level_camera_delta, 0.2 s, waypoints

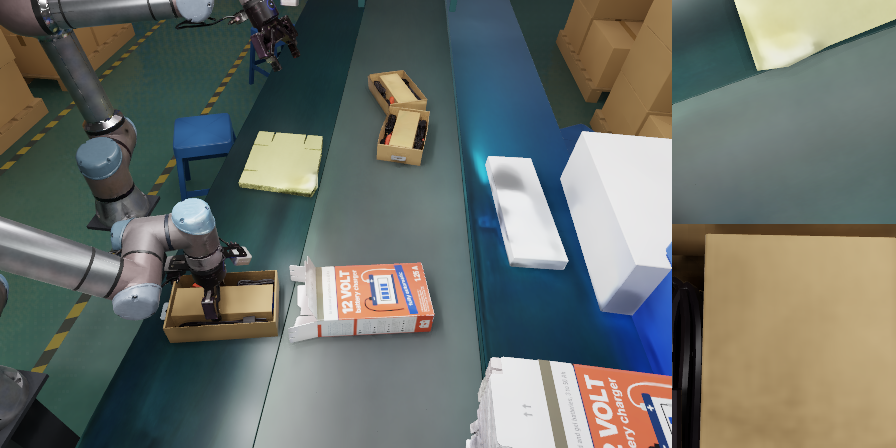R -286 915 630, 0 100 0, -7 0 100, 88. L -125 538 1134, 44 87 -24, 47 0 88, 87. Camera 961, 0 71 70, 100 0 0

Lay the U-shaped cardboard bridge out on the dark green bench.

R500496500500500500489 L500500500500500500501
